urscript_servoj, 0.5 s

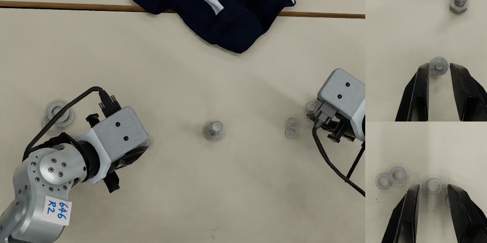R joints -48 -54 25 24 16 33 62, 343 -209 19, 34 47 -82, 80 -60 -1, 26. L joints -50 45 -22 -23 -15 73 -53, 295 78 63, 28 -55 -79, -88 -47 2, 18. Camera 241 10 683, 13 0 -99, -3 -100 0
servoj([-0.8424, -0.9381, 0.4371, 0.4166, 0.2738, 0.5785, 1.0766]) # right
rq_move(174) # right
servoj([-0.8686, 0.7869, -0.3921, -0.3964, -0.2538, 1.2707, -0.9185]) # left
rq_move(198) # left

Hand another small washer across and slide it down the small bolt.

servoj([-0.8391, -0.9172, 0.4440, 0.4564, 0.2637, 0.5450, 1.0685]) # right
rq_move(176) # right
servoj([-0.7896, 0.7623, -0.4100, -0.3568, -0.2197, 1.1695, -0.8822]) # left
rq_move(255) # left
